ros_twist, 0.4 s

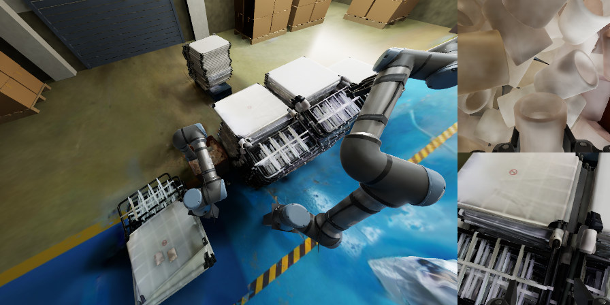R 614 -519 1118, 31 52 -80, 85 -52 0, 60. L 602 494 273, 12 12 -98, 51 84 17, 44. Camera -105 3 1592, 49 14 -86, 15 -99 -7

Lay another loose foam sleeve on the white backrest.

right_twist: {linear: {x: 0.000, y: 0.000, z: 0.000}, angular: {x: 0.00, y: 0.00, z: 0.00}}
right_gripper: {position: 0.060}
left_twist: {linear: {x: -0.166, y: 0.080, z: 0.165}, angular: {x: -0.13, y: 0.03, z: 0.25}}
left_gripper: {position: 0.025}
